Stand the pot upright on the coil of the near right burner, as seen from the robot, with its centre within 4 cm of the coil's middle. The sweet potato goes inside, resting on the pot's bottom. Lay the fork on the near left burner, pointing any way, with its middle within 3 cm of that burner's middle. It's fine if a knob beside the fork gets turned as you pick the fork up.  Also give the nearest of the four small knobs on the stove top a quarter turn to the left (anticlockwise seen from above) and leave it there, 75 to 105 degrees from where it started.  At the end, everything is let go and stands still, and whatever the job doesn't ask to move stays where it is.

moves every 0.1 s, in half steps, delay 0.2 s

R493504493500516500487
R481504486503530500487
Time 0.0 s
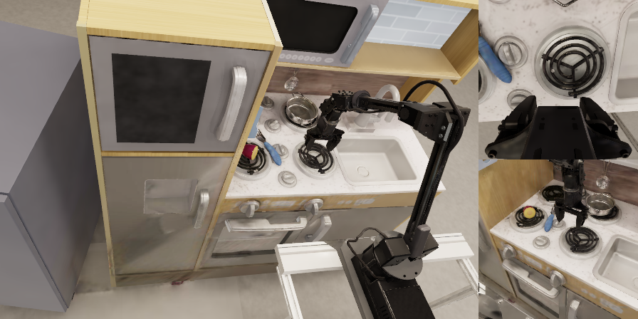C551 R594672401505600495401505488051

R475506480503534500493
R473506482504534501500
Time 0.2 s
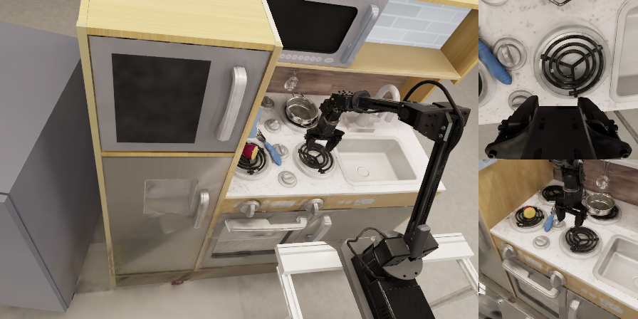C551 R594672401505600494400505496043

R468506482504534501500
R468506482504534501500
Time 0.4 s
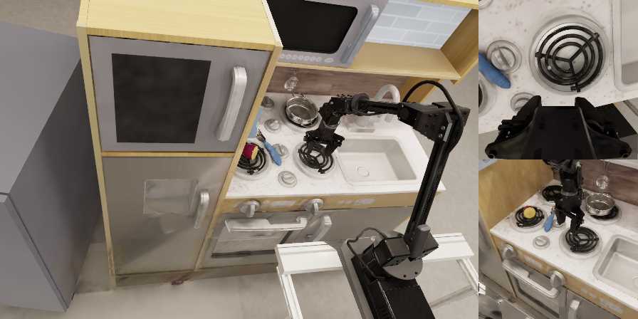C551 R594674399505600493401506510039

R468504482504534501500
R468504479504534501500
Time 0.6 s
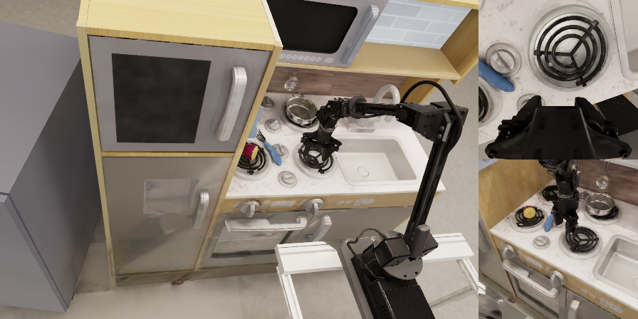C551 R592675397505600493403506524039

R466504481504534501500
R466504481504532501500
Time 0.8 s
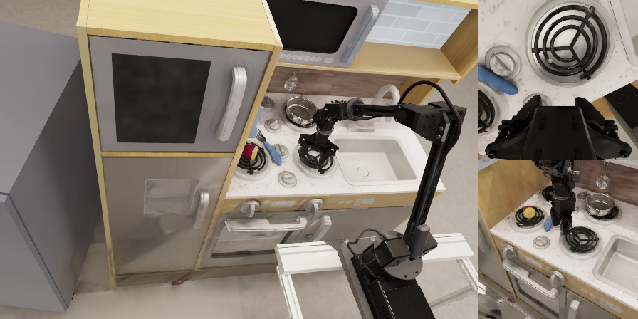C551 R590676395504600493407506537039

R466504481506532503500
R468504479506534503500
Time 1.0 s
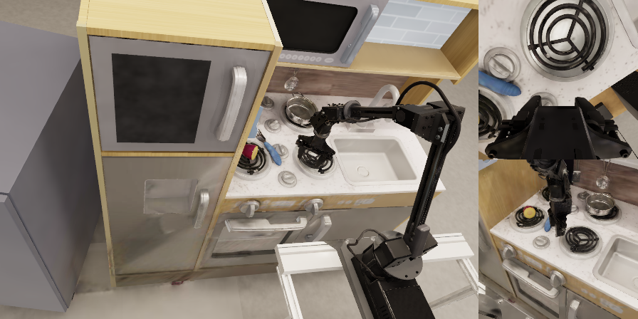C551 R588677394504600494413506549039

R469504480504534501500
R468504482504532501500
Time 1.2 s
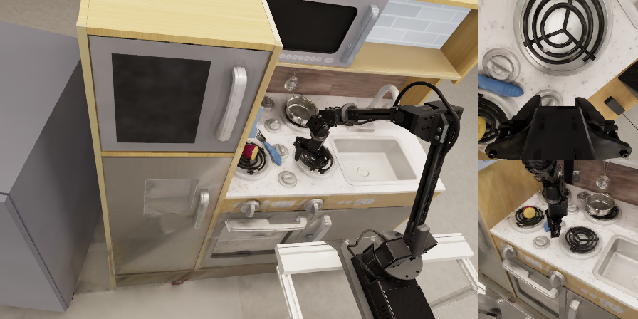C551 R586678392503600495421506561039

R469508483504530501500
R471512482504532501500
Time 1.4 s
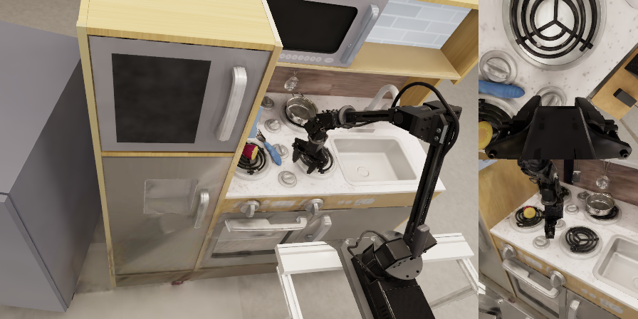C551 R584679390503600495430505571039

R475516483504532501500
R476518484503530503500
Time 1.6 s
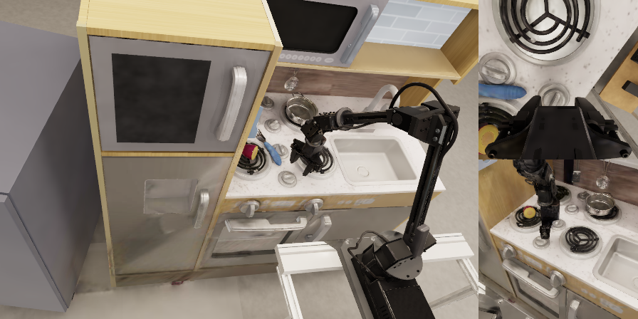C551 R582680389502600497439504579039

R481520488501528501500
R487520491500524500500
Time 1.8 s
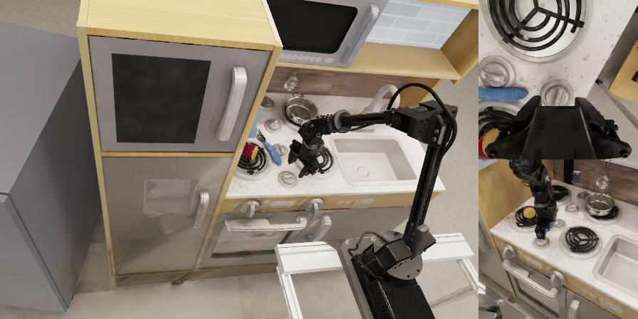C551 R581681388501600499450502586039

R488516492500518500500
R490514493503518500500
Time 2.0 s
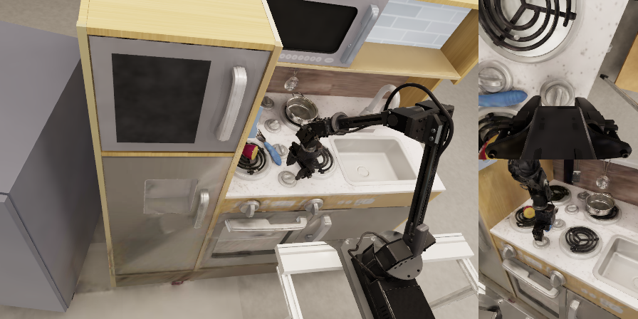C551 R580683388501600499459501591039

R491516495503518500500
R491516495501516501500
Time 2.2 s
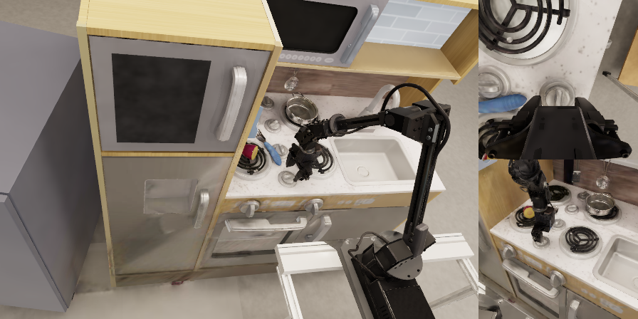C551 R580684388501600499466501594039

R491514495501516501500
R491508495500508500500
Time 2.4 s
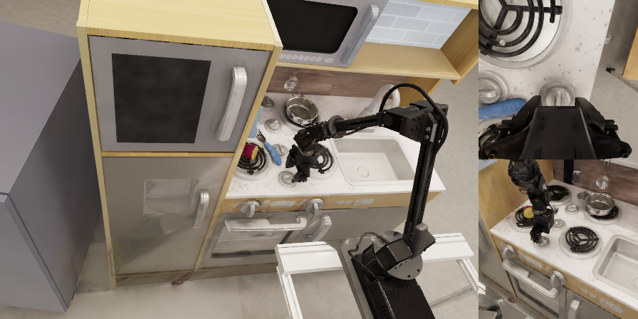C551 R579685387500600500473500596039

R493504496
R493502496
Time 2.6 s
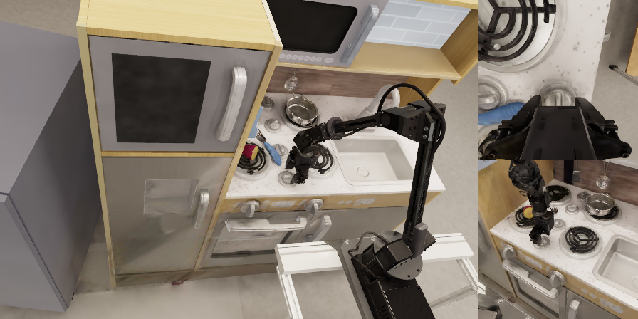C551 R579687387500600500477500597039

R490500496
R491498498
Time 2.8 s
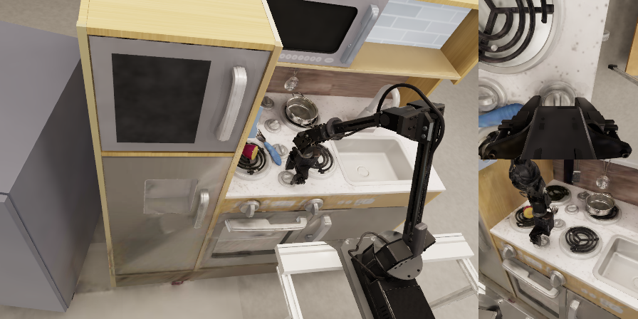C551 R580687387501600499478501597039

R491500498
R491500498
R496500499
hold
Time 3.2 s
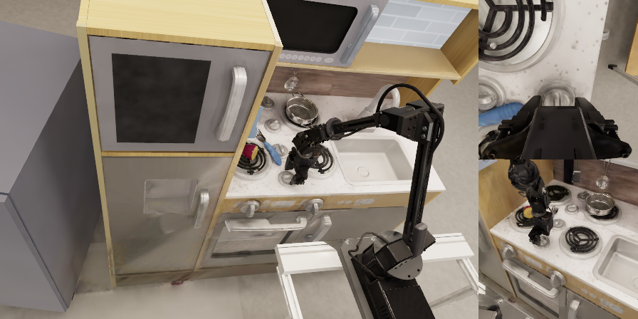C551 R579687387501600499477501597039

hold
hold
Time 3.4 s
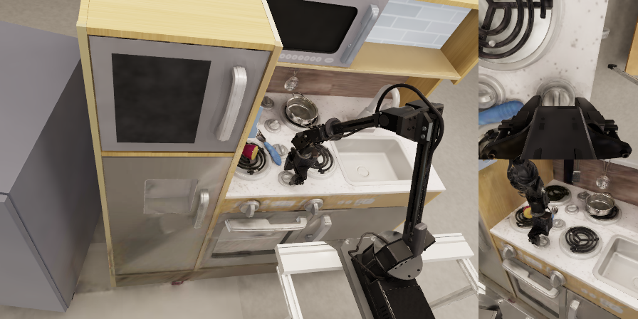C551 R579687387501600499477501597039

R500500500500500500461
R500500500500500500461
R500500500500500500476
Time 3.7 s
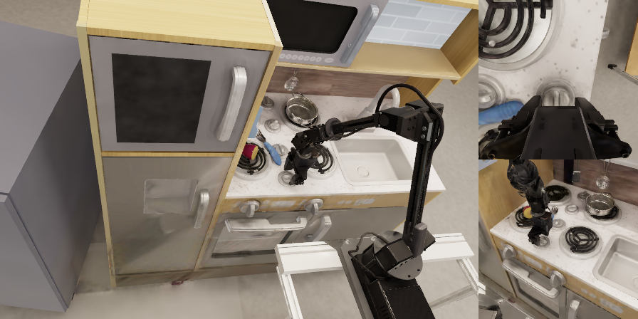C551 R579687387501600499477501597032

R500500497500500500492
R500500497500500500492
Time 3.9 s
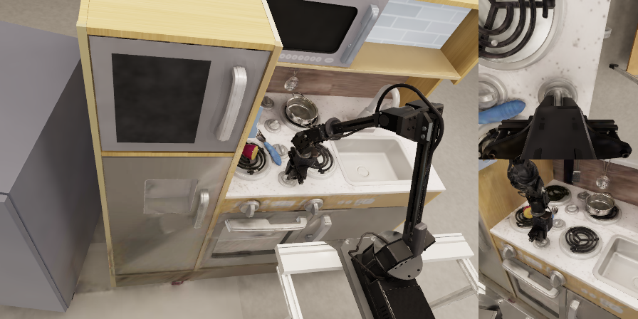C551 R578687387500600500477500597009

R501500499500500500492
R501500499500454500492
R499500499500410500492
R501500499500398500492
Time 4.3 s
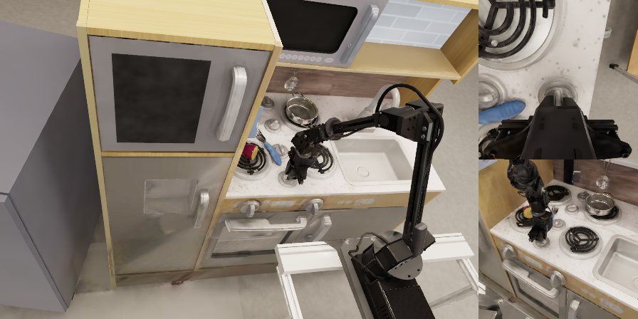C551 R578687387500600500471500596010

R500500500500396500492
R499500499500396500492
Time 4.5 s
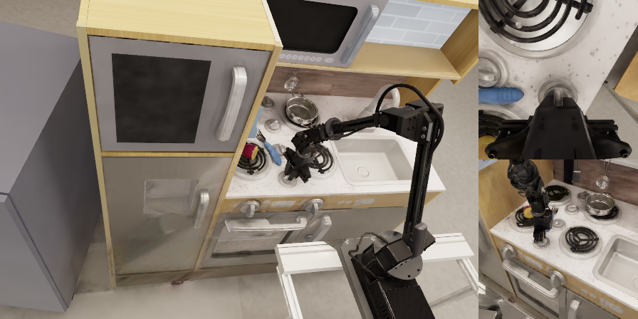C551 R578687387500600501439499580010

R500500500500398500492
R501500499500398500492
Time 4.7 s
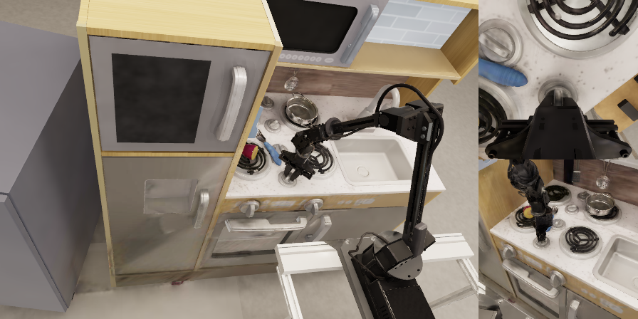C551 R578687387499600501413499550010

R499500499500396500492
R500500497500440500492
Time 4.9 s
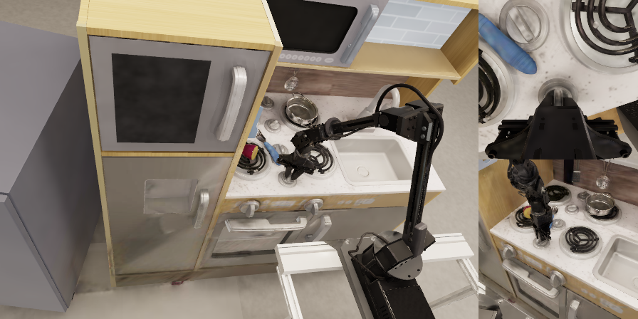C551 R578687387499600501401499513010

R501500499500486500492
hold
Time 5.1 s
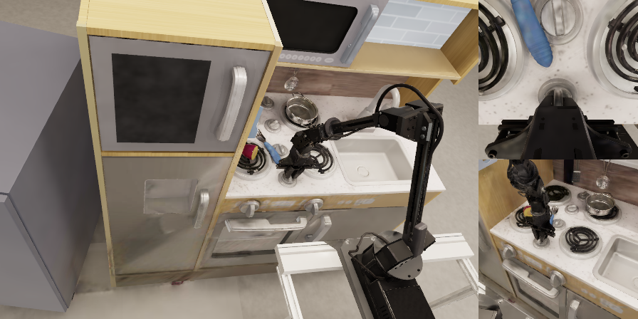C551 R578687387499600501402499482010

hold
R500500500499498499534
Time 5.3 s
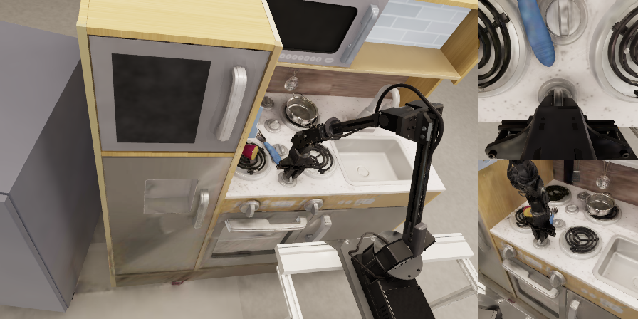C551 R578687387499600501402499479010

R500500500499498499534
R501500499500498500525
R501500499500498500506
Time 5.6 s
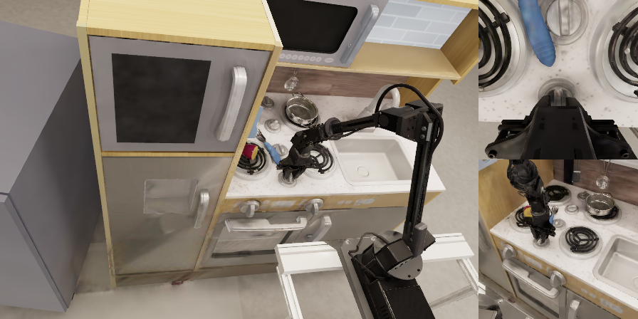C551 R578687387499600501402499479026

hold
hold
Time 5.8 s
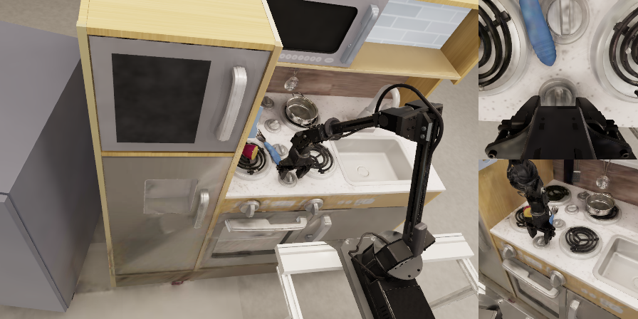C551 R578687387499600501402499478041

hold
R501470511504500501500
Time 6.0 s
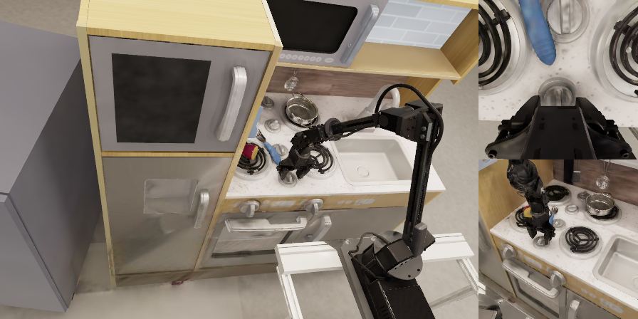C551 R578687387499600501402499478041

R501440523507498501500
R503440545516496503500
R504452568523494507500
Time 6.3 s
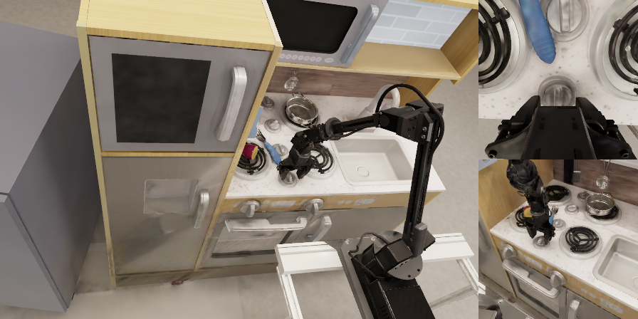C551 R578685387500600499403500478041

R507470576523494507500
R515478583523496507500
